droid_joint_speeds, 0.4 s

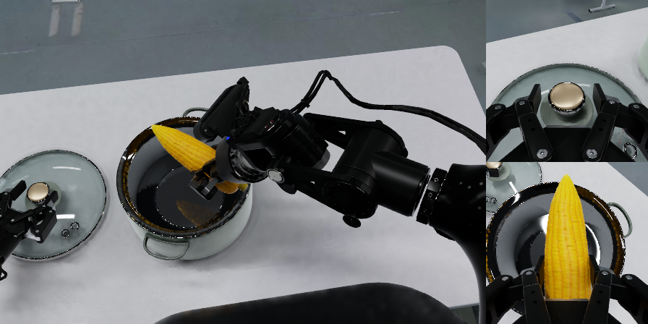R joints 84 -9 4 68 -79 41 -10, 464 41 186, 37 44 -82, 79 -61 3, 54. L joints -30 31 -22 -34 101 28 -30, 484 368 59, 87 -34 -37, -36 -93 0, 66. Camera 93 -1 911, 45 -2 -89, -5 -100 0

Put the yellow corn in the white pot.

[0.04, 0.12, -0.03, -0.09, 0.08, -0.02, -0.04, 0.84, 0.00, 0.00, 0.00, 0.00, 0.00, 0.00, 0.00, 0.25]
